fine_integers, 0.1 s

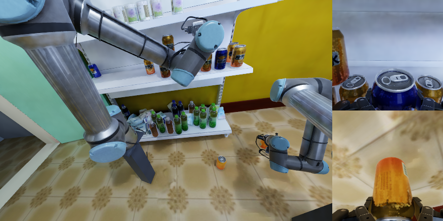R 472 -387 161, 67 -20 -71, 28 96 -1, 67. L 404 155 846, 89 30 -33, 32 -95 -1, 67. Camera -261 41 997, 70 37 -61, 34 -92 -17
47209,-38689,16113,3297,23465,-1432,6674,40420,15520,84644,-23872,-3860,-16885,6678

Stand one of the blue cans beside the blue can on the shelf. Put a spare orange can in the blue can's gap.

47290,-38652,17946,3296,23408,-1418,2637,39044,14993,85850,-23847,-3905,-16938,2599
